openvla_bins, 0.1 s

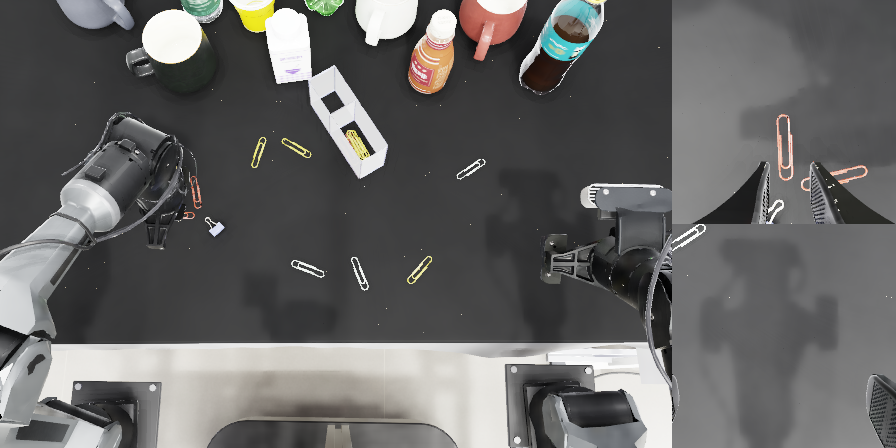R 302 27 757, 1 -18 98, 100 0 -1, 98. L -228 -26 872, -11 21 97, 5 -97 22, 20. Camera 893, 0 -24 -97

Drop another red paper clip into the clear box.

128 128 128 128 128 128 254 128 128 129 128 127 128 53
